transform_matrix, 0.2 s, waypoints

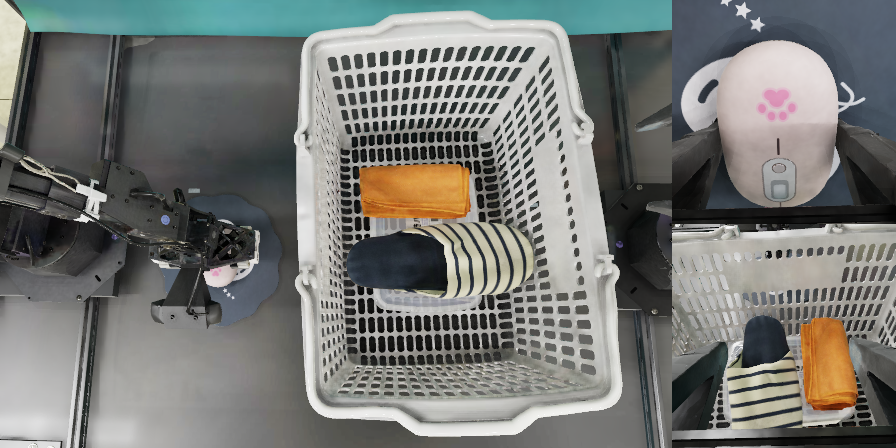R 0 -251 391, 0 93 -36, 100 0 0, 63. L -22 224 19, -1 1 -100, -1 100 1, 58. Camera -157 0 799, 24 5 -97, 3 -100 -4
right matrix: -0.004 1.000 0.001 0.000 0.364 0.000 0.931 -0.251 0.931 0.004 -0.364 0.391; gripper: 0.063
left matrix: -1.000 -0.011 -0.015 -0.022 -0.011 1.000 0.007 0.224 0.014 0.007 -1.000 0.019; gripper: 0.058

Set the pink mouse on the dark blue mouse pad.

right matrix: -0.005 1.000 0.002 0.000 0.364 0.000 0.931 -0.251 0.931 0.005 -0.364 0.391
left gripper: 0.064
